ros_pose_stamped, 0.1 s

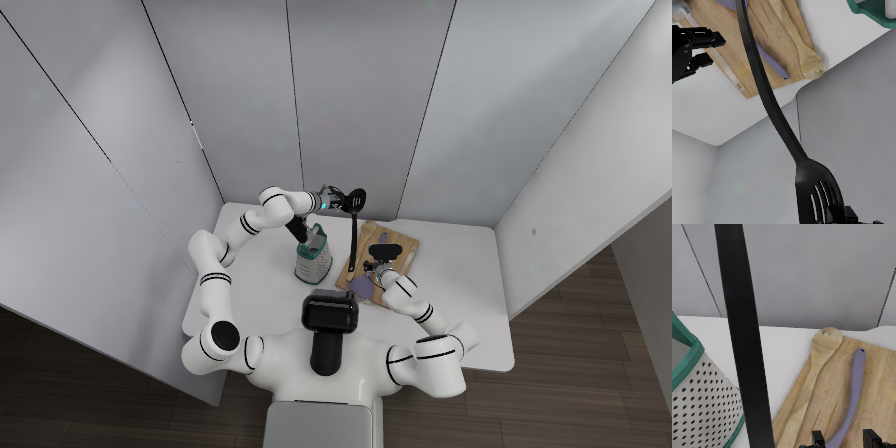R 395 -133 194, 62 15 -77, 14 -99 -7, 37. L 498 -34 415, 56 -54 -63, 71 70 3, 4. Camera -186 -24 1324, 54 2 -84, 7 -100 2
right_pose: {position: {x: 0.3946, y: -0.1328, z: 0.1935}, orientation: {x: -0.940, y: -0.055, z: -0.332, w: 0.059}}
right_gripper: {position: 0.0369}
left_pose: {position: {x: 0.4977, y: -0.0338, z: 0.4153}, orientation: {x: 0.355, y: 0.829, z: -0.156, w: 0.403}}
left_gripper: {position: 0.0036}

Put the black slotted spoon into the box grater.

right_pose: {position: {x: 0.3969, y: -0.1213, z: 0.1701}, orientation: {x: -0.955, y: -0.003, z: -0.296, w: 0.037}}
right_gripper: {position: 0.0383}
left_pose: {position: {x: 0.4797, y: -0.0322, z: 0.4432}, orientation: {x: 0.410, y: 0.795, z: -0.101, w: 0.435}}
left_gripper: {position: 0.0000}
